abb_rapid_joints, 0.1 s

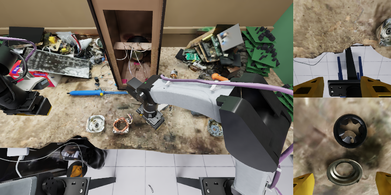R joints 47 122 87 -56 0 92, 265 -23 21, -1 -1 -100, -71 -70 2, 65. L joints 11 83 76 -84 0 11, 228 356 181, -1 0 -100, 0 -100 0, 37. Camera 52 -8 556, 53 0 -85, 0 -100 0
T_ROB_R: MoveAbsJ [47.3,121.8,87.3,-56.4,0.0,92.4], vmax, fine, tool0;
T_ROB_R: g_MoveTo 64.5;
T_ROB_L: MoveAbsJ [11.3,82.6,76.3,-84.2,0.1,11.3], vmax, fine, tool0;
T_ROB_L: g_MoveTo 37.4;

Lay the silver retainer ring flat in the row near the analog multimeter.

T_ROB_R: MoveAbsJ [47.2,122.4,86.5,-55.2,0.1,92.3], vmax, fine, tool0;
T_ROB_R: g_MoveTo 63.6;
